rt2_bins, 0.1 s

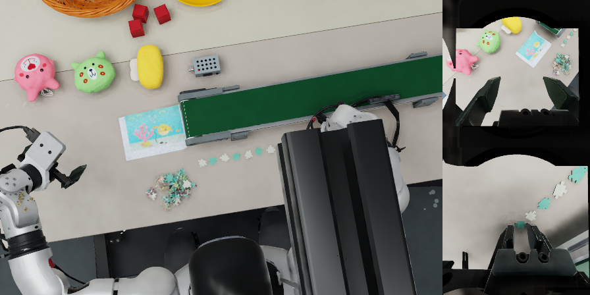R 256 -267 13, 1 1 -100, 75 67 1, 20. L 300 279 155, 40 -49 -77, -77 -64 1, 76. Camera 89 7 1240, 15 -3 -99, -18 -98 0

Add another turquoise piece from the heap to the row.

0 128 128 128 128 128 128 144 128 128 128 128 128 128 19
